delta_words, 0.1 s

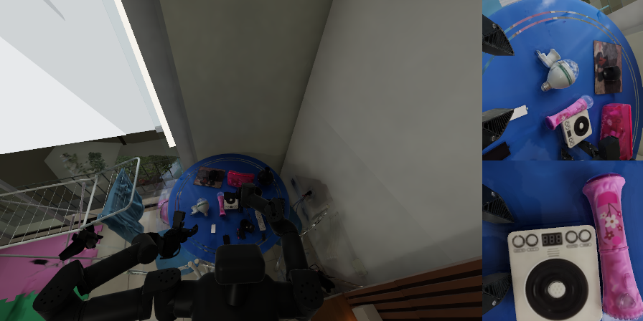R 17 1249 627, -10 99 7, -3 -7 100, 64. L -262 1035 400, 13 76 63, 98 0 -20, 69. Camera 1260, 2 76 65, 100 -2 0

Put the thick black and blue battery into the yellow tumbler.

R right 0 cw 1 close 24 L right 0 tipaway 0 open 1
